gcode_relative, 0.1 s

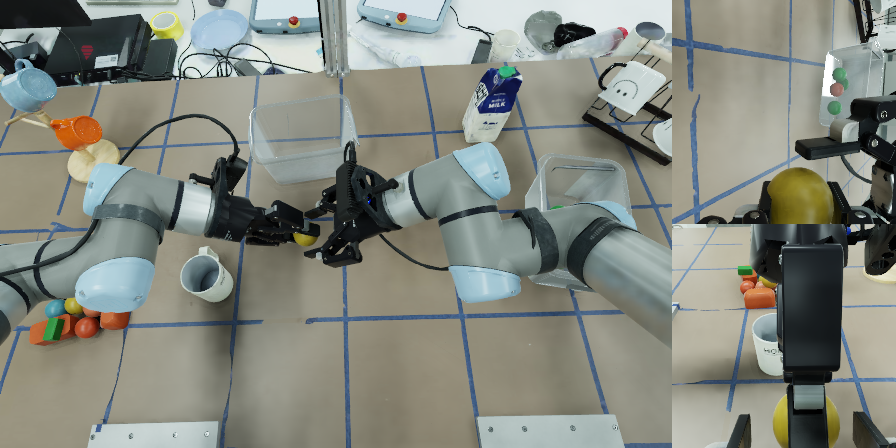R 422 53 213, -1 82 -58, 100 1 0, 71. L 423 56 211, 0 -82 -57, 1 -57 82, 40. Camera 176 -21 795, 41 4 -91, -2 -100 -5

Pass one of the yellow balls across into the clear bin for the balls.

T1 G91 G1 X0.0 Y0.0 Z0.0 A0.0 B0.0 C0.0 S71.2
T2 G91 G1 X-0.5 Y0.2 Z0.1 A0.0 B0.0 C0.0 S0.4
